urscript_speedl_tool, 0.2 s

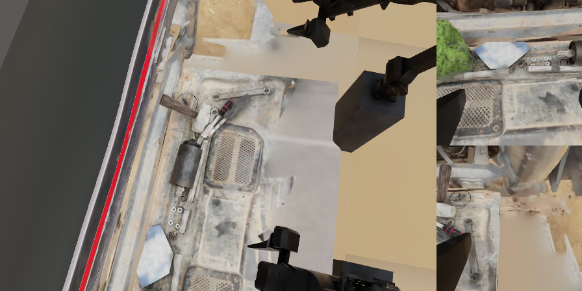R 188 712 535, -75 64 16, 20 -1 98, 86. L 62 726 -56, -73 66 16, 23 3 97, 86. Camera 1036, 0 96 27, 100 0 0

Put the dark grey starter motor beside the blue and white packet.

speedl(in_tool([0.000, 0.000, 0.000, 0.00, 0.00, 0.00]), a=5) # right
rq_move(0) # right
speedl(in_tool([0.015, 0.109, 0.105, -0.24, -0.09, 0.83]), a=5) # left
rq_move(0) # left
